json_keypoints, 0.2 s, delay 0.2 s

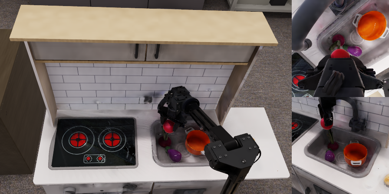R 299 73 82, 0 -1 -100, -64 -76 1, 40. Camera -193 257 858, 61 -12 -78, -9 -99 8
{"arm": {"points": [299.1, 73.9, 201.7, 318.4, 96.0, 81.5, 279.6, 49.9, 81.9]}}

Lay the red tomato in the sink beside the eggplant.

{"arm": {"points": [290.4, 27.6, 160.7, 297.3, 32.0, 40.6, 280.3, 21.5, 40.9]}}
